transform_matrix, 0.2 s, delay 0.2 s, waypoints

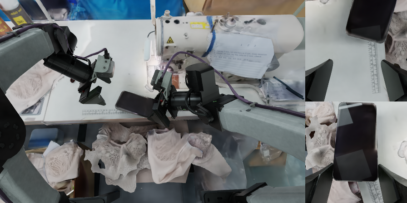R 301 -9 62, 24 84 -48, 94 -33 -11, 76. L 365 155 77, -10 -70 -71, -99 11 3, 86. Camera 79 14 575, 43 -4 -90, -5 -100 2
right matrix: 0.249 0.939 0.239 0.301 0.424 -0.328 0.844 -0.009 0.871 -0.109 -0.479 0.062; gripper: 0.076
left matrix: -0.054 -0.994 -0.097 0.365 -0.711 0.106 -0.695 0.155 0.701 0.031 -0.712 0.077; gripper: 0.086

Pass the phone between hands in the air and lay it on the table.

right matrix: 0.168 0.945 0.280 0.316 0.390 -0.324 0.862 -0.004 0.905 -0.036 -0.423 0.078; gripper: 0.035
left matrix: -0.064 -0.995 -0.083 0.368 -0.706 0.104 -0.701 0.151 0.705 0.014 -0.709 0.082; gripper: 0.087
